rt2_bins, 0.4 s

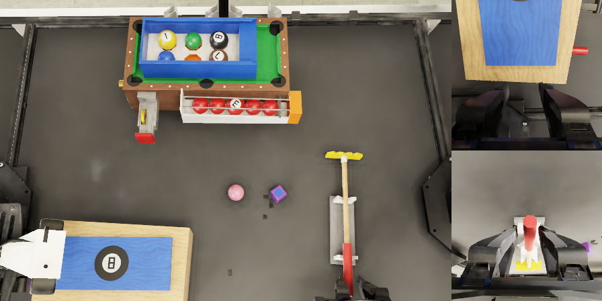R -130 -205 42, 51 -3 -86, 7 100 1, 25. L -95 305 105, -1 -11 -99, -100 2 1, 34. Camera -144 -2 782, 33 0 -95, -1 -100 -1

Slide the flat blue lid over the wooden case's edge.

0 129 140 160 145 165 132 150 128 128 128 128 128 128 118
